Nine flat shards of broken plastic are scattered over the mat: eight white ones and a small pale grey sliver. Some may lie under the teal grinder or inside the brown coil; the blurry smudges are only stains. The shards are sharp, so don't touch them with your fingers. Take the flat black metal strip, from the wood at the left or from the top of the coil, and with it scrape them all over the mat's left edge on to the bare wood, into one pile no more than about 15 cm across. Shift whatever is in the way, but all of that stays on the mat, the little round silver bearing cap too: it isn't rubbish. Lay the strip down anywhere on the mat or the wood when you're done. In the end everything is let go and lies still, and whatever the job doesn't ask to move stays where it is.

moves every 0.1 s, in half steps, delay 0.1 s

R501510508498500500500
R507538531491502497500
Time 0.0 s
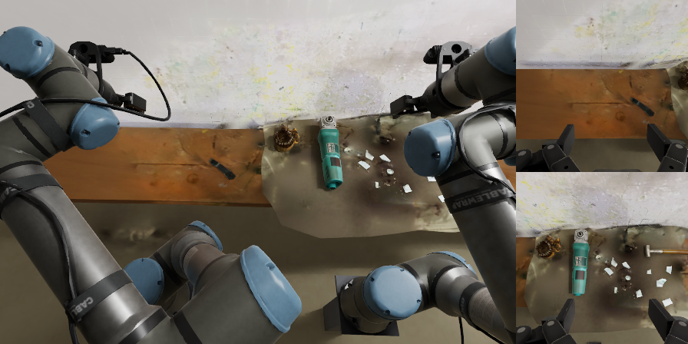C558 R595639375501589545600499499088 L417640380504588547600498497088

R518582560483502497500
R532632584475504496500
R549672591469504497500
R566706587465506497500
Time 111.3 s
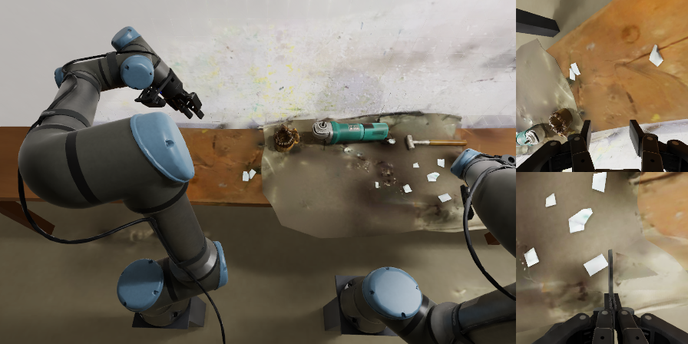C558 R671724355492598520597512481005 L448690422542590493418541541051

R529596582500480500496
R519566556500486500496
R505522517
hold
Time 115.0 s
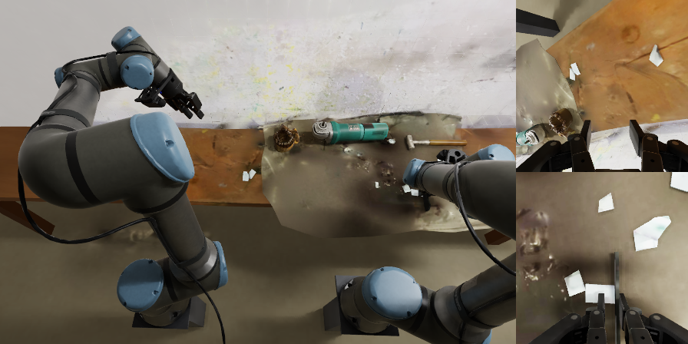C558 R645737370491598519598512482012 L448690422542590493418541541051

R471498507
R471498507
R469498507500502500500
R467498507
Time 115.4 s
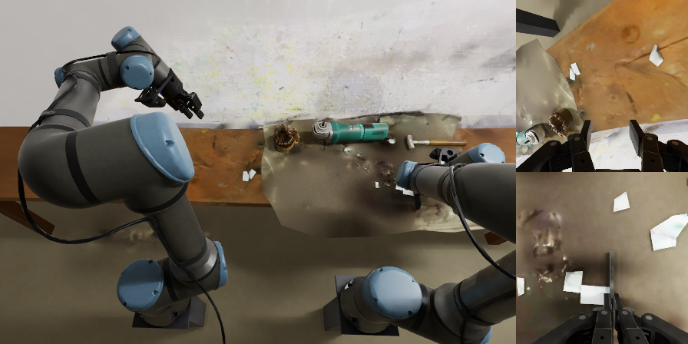C558 R639737371491598519597513480005 L448690422542590493418541541051

R467498507500504500495
R467498507502504500514
R467500507
R469500507
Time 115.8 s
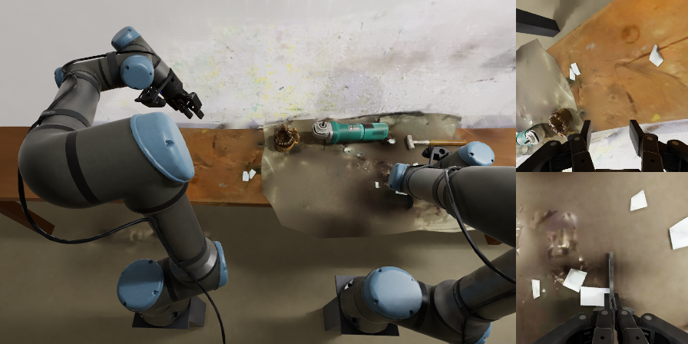C558 R633737372492598519597513478010 L448690422542590493418541541051

R471498507500502498491
R471498507500502498486
R469498507500502500486
R469500507
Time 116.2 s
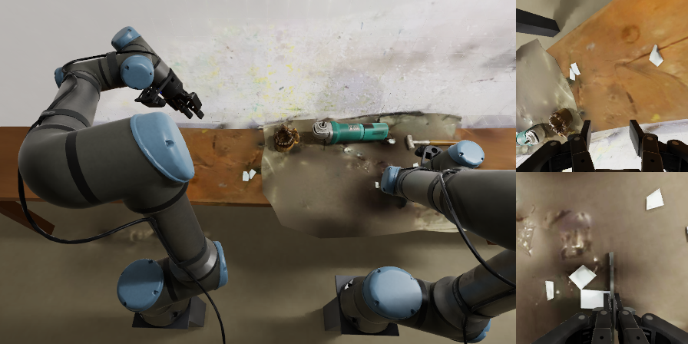C558 R628737373493598519597512477006 L448690422542590493418541541051

R467498509500502500500
R467498509
R467498509
R469500507502502500495
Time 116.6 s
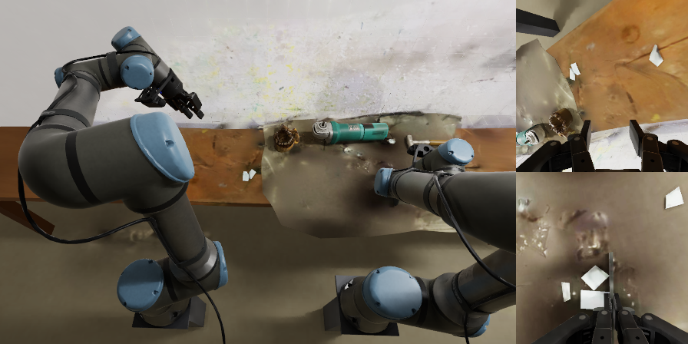C558 R622737375493598519596512476005 L448690422542590493418541541051

R471500507502502500514
R471500507
R469498507
R467498509500500500490
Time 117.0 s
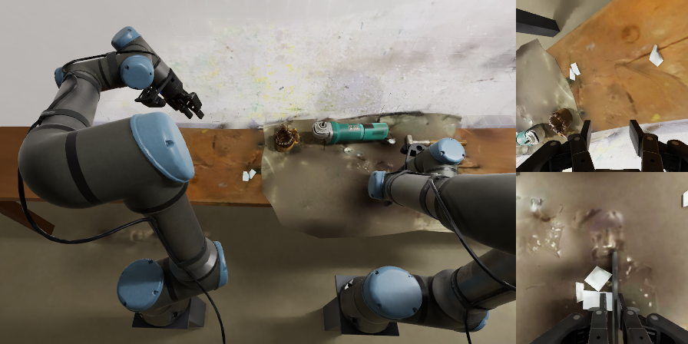C558 R617737376493598520596512475017 L448690422542590493418541541051

R467498509500500500486
R469500509500500500487
R469500507
R469498509
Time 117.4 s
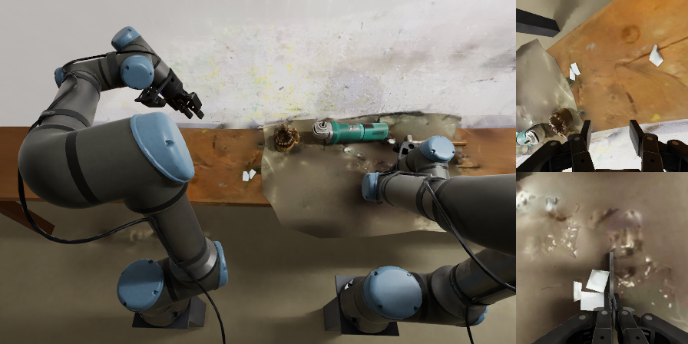C558 R611737378493598520596512475005 L448690422542590493418541541051

R471498507
R471498509
R469500507
R467500509
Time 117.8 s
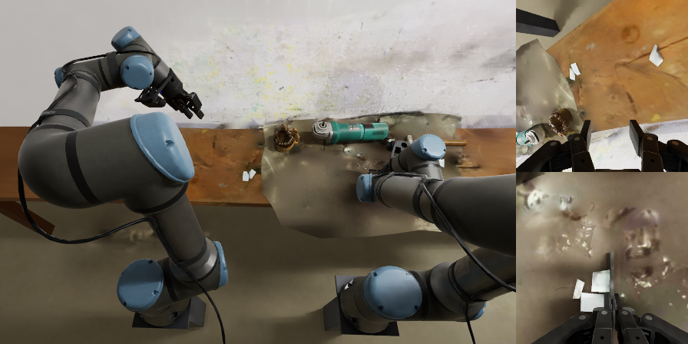C558 R606737379493598520596512475005 L448690422542590493418541541051

R467500507500498500495
R467498507500498500514
R467498507
R469498507
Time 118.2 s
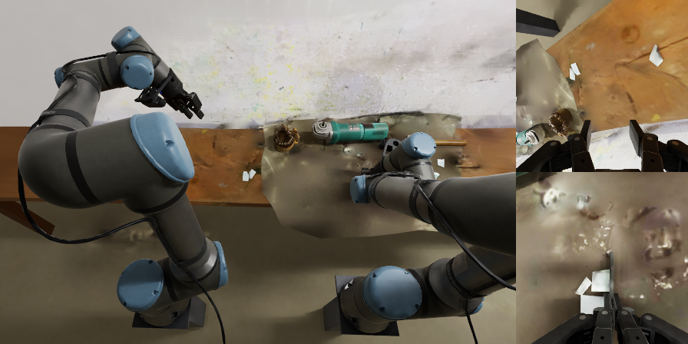C558 R600737381493598520596512476010 L448690422542590493418541541051

R473500506500498500490
R471500507500498500486
R469500507500496500486
R467500507
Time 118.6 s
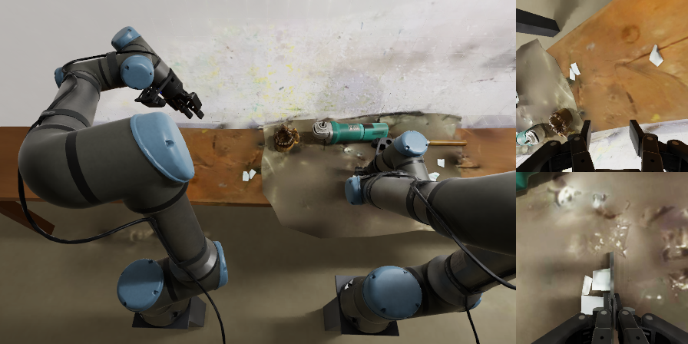C558 R594737382492598519597512477006 L448690422542590493418541541051

R467500507
R467500509
R467500509
R467498509502498500495
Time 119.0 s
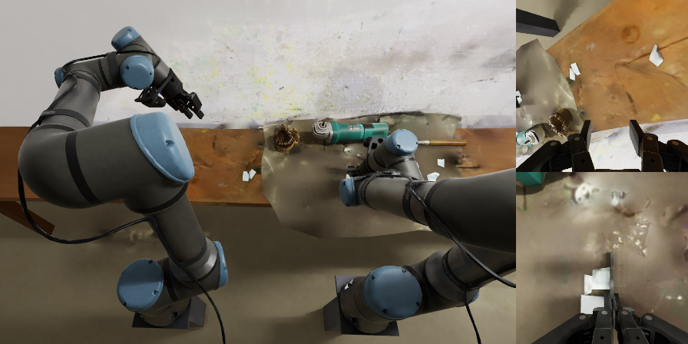C558 R589737383492598519597512478005 L448690422542590493418541541051

R471498509502498500514
R471498509
R471500507500498500500
R467500507500498500490
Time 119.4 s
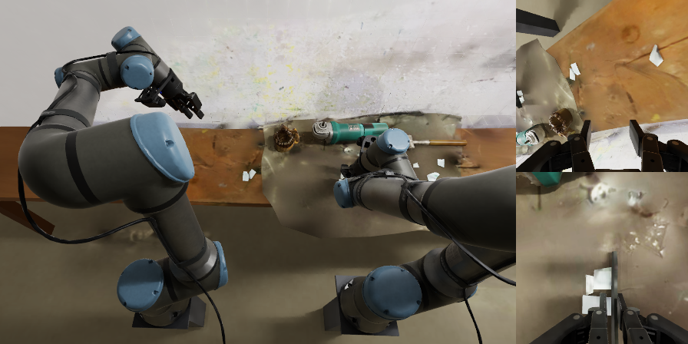C558 R583737384492598520597512479017 L448690422542590493418541541051

R467500507500498500486
R467500507500498500486
R467498509
R467498509
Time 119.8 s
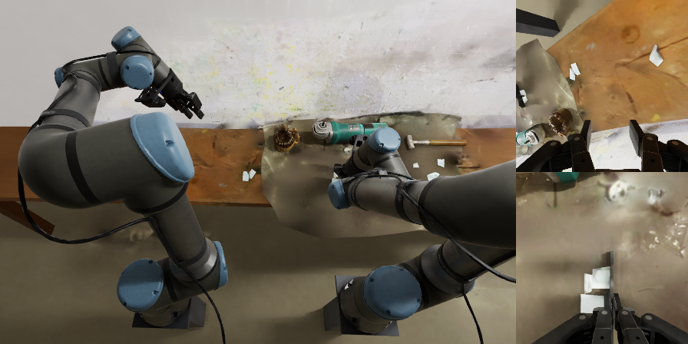C558 R577737385492598519597512480005 L448690422542590493418541541051

R469500507
R469500507500498500495
R469500507500498500514
R467498509
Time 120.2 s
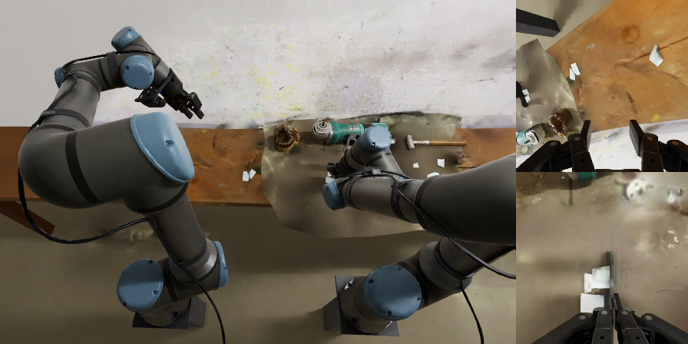C558 R572737387492598519597512481005 L448690422542590493418541541051

R467500507
R467500507500498500490
R466500505500498500486
R467500507500498500486
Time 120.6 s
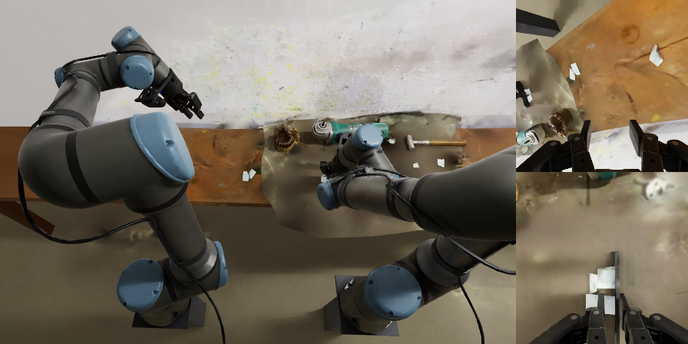C558 R565736388491598519598512482006 L448690422542590493418541541051

R471500507
R471500507
R468500505500498500500
R466500505
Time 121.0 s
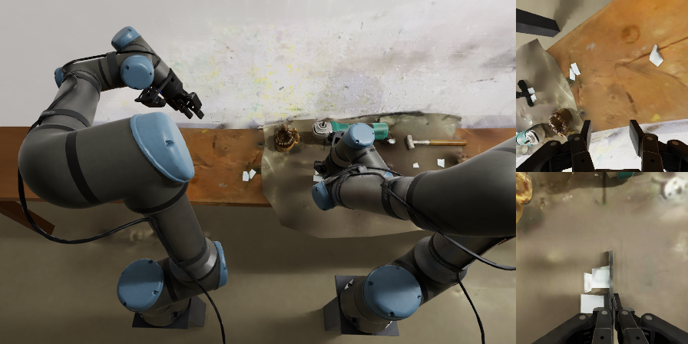C558 R561737389491598519598512482005 L448690422542590493418541541051

R466500505
R467500507500498500495
R465500508500498500514
R467500507
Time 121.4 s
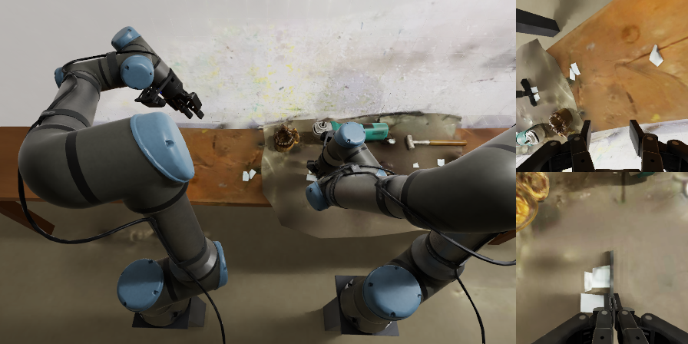C558 R555737390491598519598512484005 L448690422542590493418541541051

R470500505500498500500
R470498505500498500490
R468498505500496500486
R466500505500498500486
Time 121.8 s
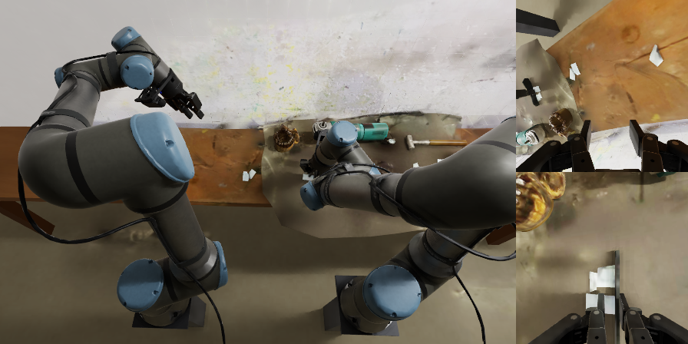C558 R549736391491598519598512485013 L448690422542590493418541541051

R466500505
R466500505
R464498506502498500500
R466500505
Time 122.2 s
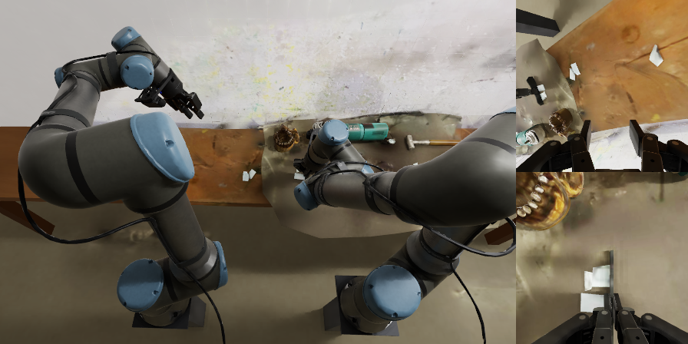C558 R543736392491598519598512486005 L448690422542590493418541541051

R470500505
R470500505500498500495
R468500505500496500514
R464500506
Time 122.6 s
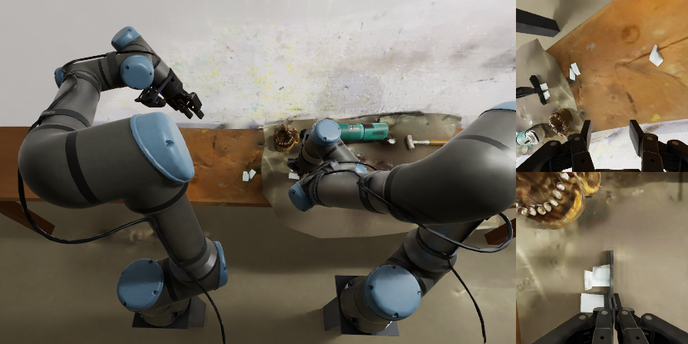C558 R538736392491598519598512487005 L448690422542590493418541541051

R464500506
R466500503500500500490
R466500503500498500486
R466500505500498500486
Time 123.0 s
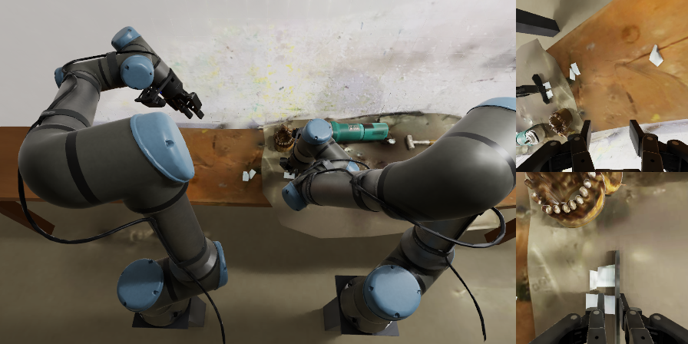C558 R531736393490598519599512488006 L448690422542590493418541541051

R470500505
R470500505
R468500503
R464500504500498500495
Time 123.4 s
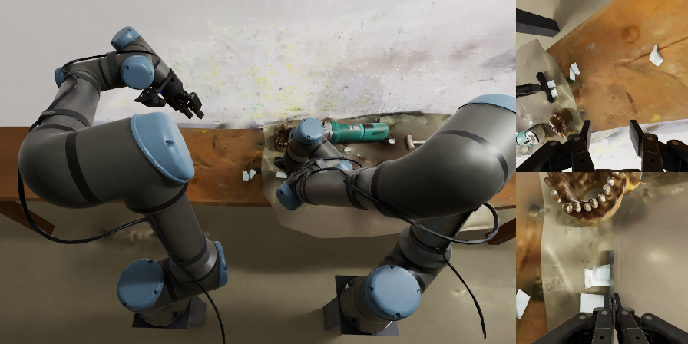C558 R526736394490598519599512489005 L448690422542590493418541541051

R466500503500498500514
R466500503
R466500503
R466500503500498500490
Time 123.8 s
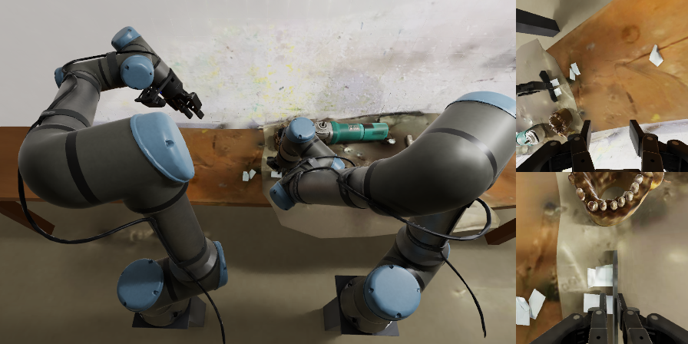C558 R520736394490598519599512490017 L448690422542590493418541541051

R470500503500498500486
R470500503500498500486
R468500503
R466500503
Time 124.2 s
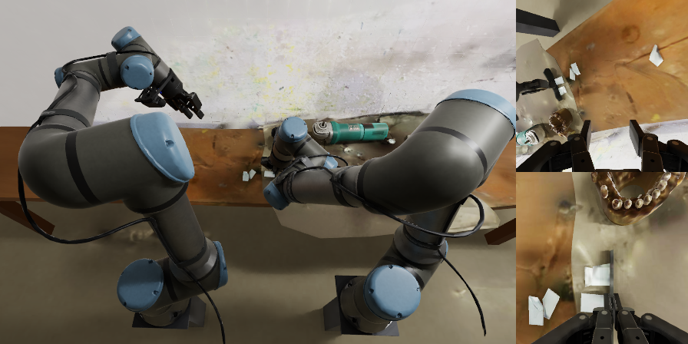C558 R515736395490598518599512491005 L448690422542590493418541541051

R464500504
R466500503500498500495
R466500503500498500514
R466500503
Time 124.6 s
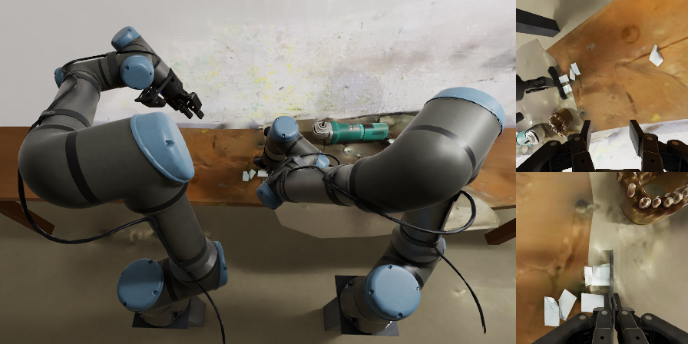C558 R509736395490598518599512491005 L448690422542590493418541541051

R468500503
R472500502500498500490
R474500502500498500486
R474500502500498500486
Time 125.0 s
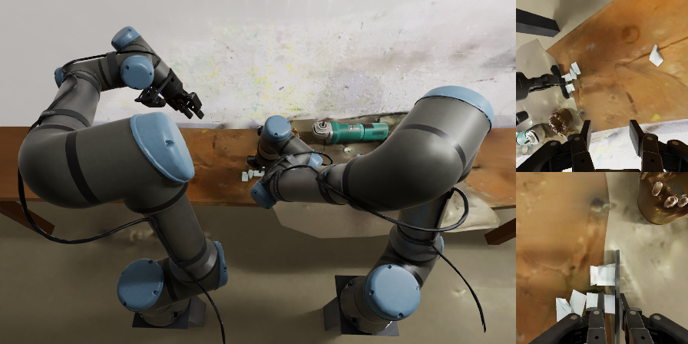C558 R503736396489598518599512492006 L448690422542590493418541541051

R476500502
R480500501
R482500501
R482500501
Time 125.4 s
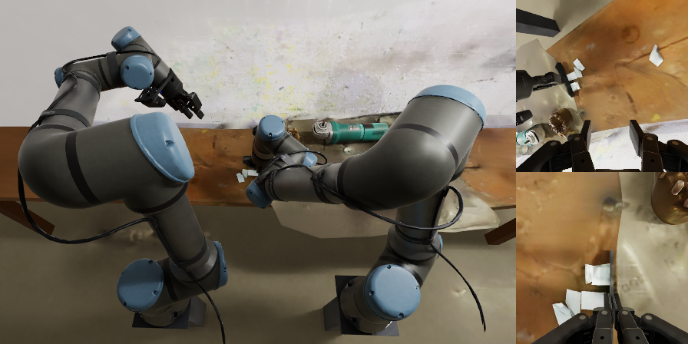C558 R500736396489598518599512493005 L448690422542590493418541541051

R484500503
R486500502
R488500502
R488500500
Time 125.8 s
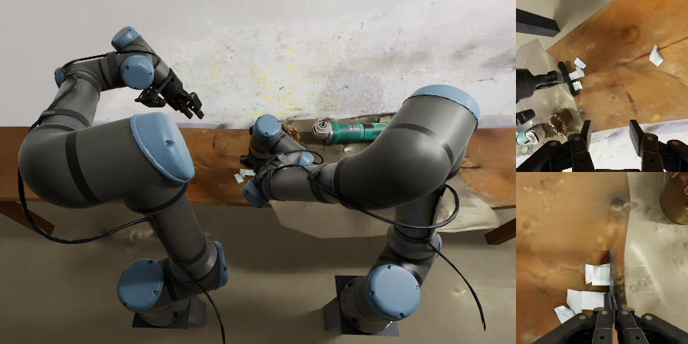C558 R497736396489598518599512493005 L448690422542590493418541541051

R488500500
R490500500
R492500501
R492500501
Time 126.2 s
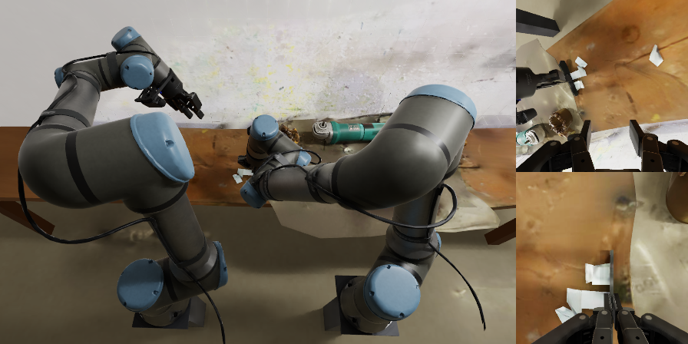C558 R495736396489598518599512493005 L448690422542590493418541541051

R492500501
R492500501
R494500501
R494500501
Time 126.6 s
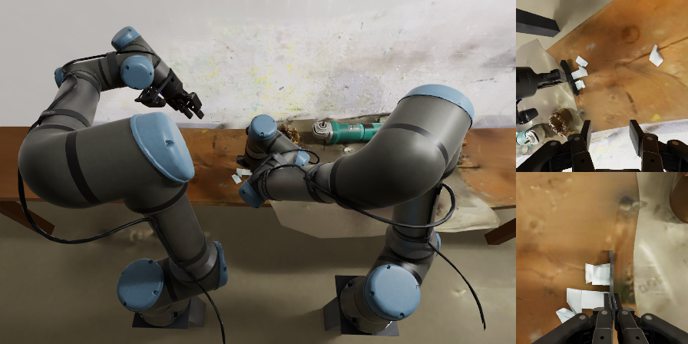C558 R494736397489598518599512493005 L448690422542590493418541541051

R494502499
R492502501
R492500501
R494498501
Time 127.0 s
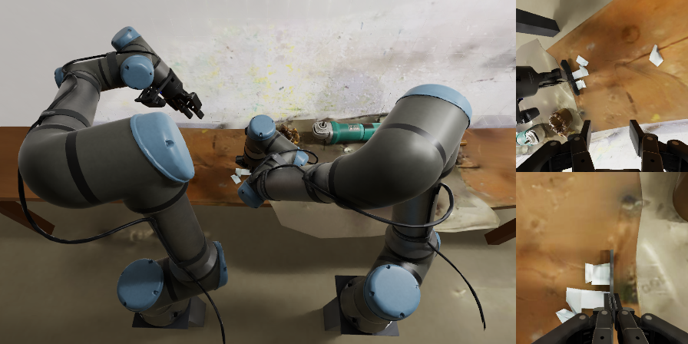C558 R493736397489598518599512493005 L448690422542590493418541541051

R500500500
R502500500
R504500499
R504500499
hold
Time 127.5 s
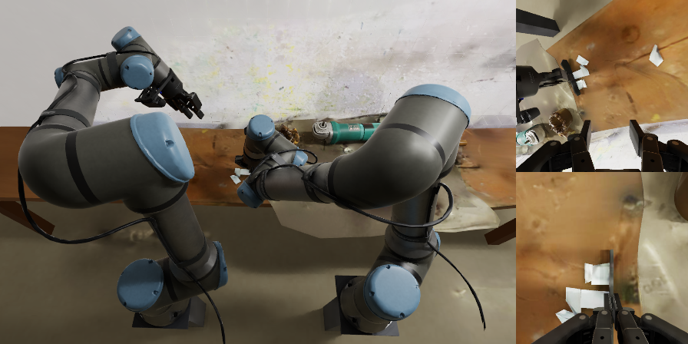C558 R493736396489598518599512493005 L448690422542590493418541541051

hold
hold
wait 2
R500500500500498500490
hold
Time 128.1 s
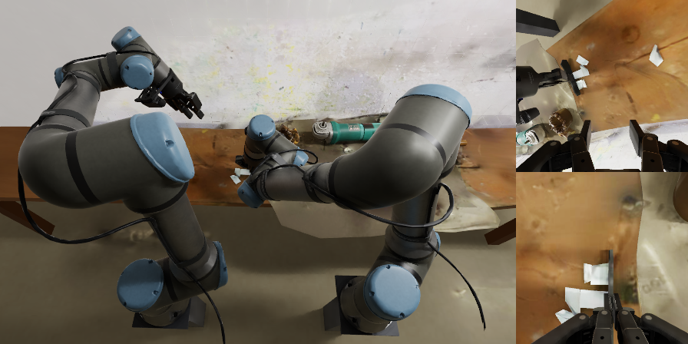C558 R493736397489598518599512493005 L448690422542590493418541541051

hold
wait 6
R500488500
R500476500
R500466500
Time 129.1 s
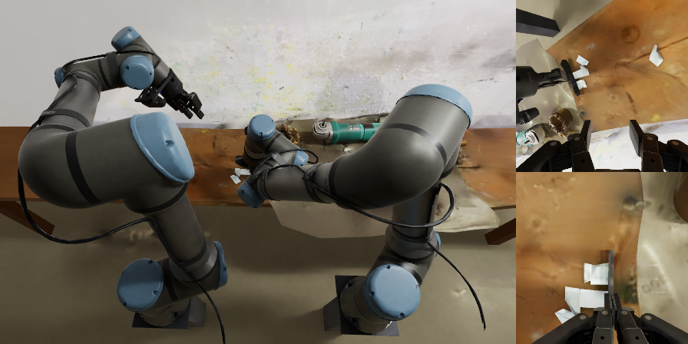C558 R494735396489598518599512494004 L448690422542590493418541541051

R500464502
R500464502
R498464502
R498464500
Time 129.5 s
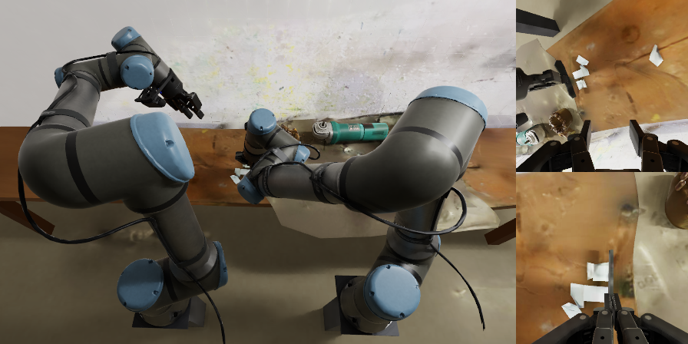C558 R494730396489598518599512494004 L448690422542590493418541541051

R498464500
R498464500
R498464502
R498464502
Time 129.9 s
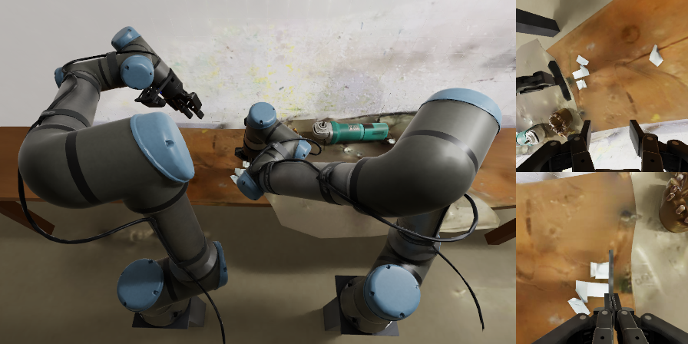C558 R494724396489598518599512494004 L448690422542590493418541541051

R498464500
R498464500
R498464500
R498464500
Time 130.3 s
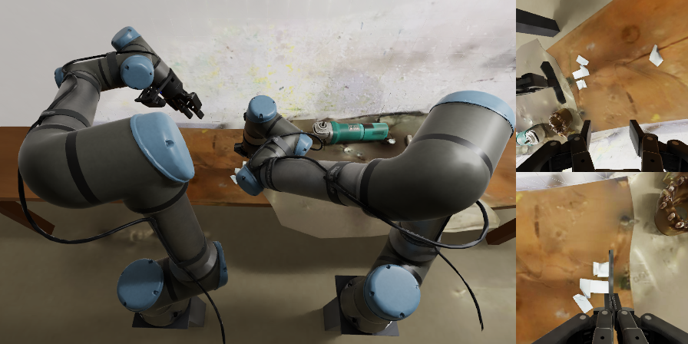C558 R494718397489598518599512494004 L448690422542590493418541541051

R498464500
R498476500
R498488500
hold
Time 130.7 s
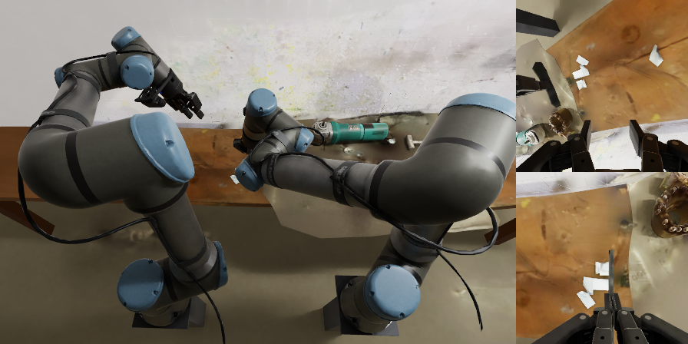C558 R494713397489598518599512494004 L448690422542590493418541541051

hold
R503498506
R517496518
R540492534500498498496
R567490552499496496496
R590488567497496494496
